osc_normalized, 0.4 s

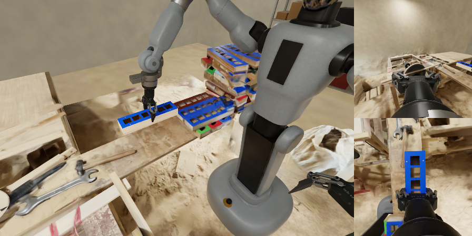R 478 -379 910, 12 -1 -99, -1 -100 1, 83. L 419 325 1082, 92 -30 -26, -31 -95 0, 102. Camera 737 318 1470, -42 -67 -61, -85 53 0

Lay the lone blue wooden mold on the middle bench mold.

[-0.597, 0.059, 0.073, -0.008, 0.022, -0.001, 0.19, 0.000, 0.000, 0.000, 0.000, 0.000, 0.000, -1.00]
